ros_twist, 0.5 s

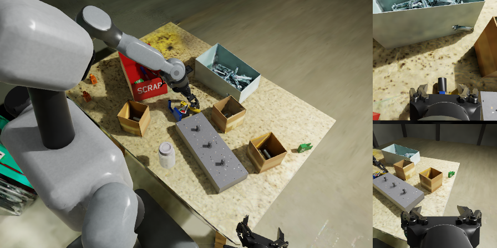R 291 -454 246, 75 30 -58, 38 -92 1, 89. L 626 144 30, 40 -10 -91, -23 -97 0, 74. Camera -48 -480 1045, 43 44 -79, 71 -70 0

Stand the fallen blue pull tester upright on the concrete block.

right_twist: {linear: {x: 0.000, y: 0.000, z: 0.000}, angular: {x: 0.00, y: 0.00, z: 0.00}}
right_gripper: {position: 0.089}
left_twist: {linear: {x: 0.008, y: -0.002, z: -0.020}, angular: {x: 0.00, y: 0.01, z: 0.00}}
left_gripper: {position: 0.062}
